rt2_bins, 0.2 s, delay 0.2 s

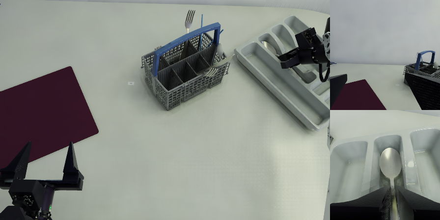R 623 -354 38, 50 40 -77, 54 -84 -9, 8. L 242 290 214, 100 -2 -3, -2 -100 4, 88. Camera 13 50 833, 46 -2 -89, -1 -100 2

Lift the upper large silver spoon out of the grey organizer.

0 128 129 129 128 128 128 255 128 128 128 128 128 128 0
